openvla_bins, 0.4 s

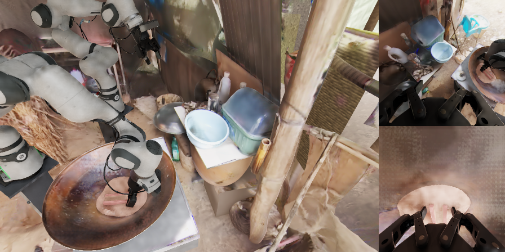R -276 331 919, -42 73 54, 10 63 -77, 72. L -177 -332 1031, 44 82 35, -48 55 -68, 89. Camera 907, 0 -78 -63

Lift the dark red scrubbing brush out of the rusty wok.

128 128 128 128 128 128 193 128 128 128 128 128 128 255
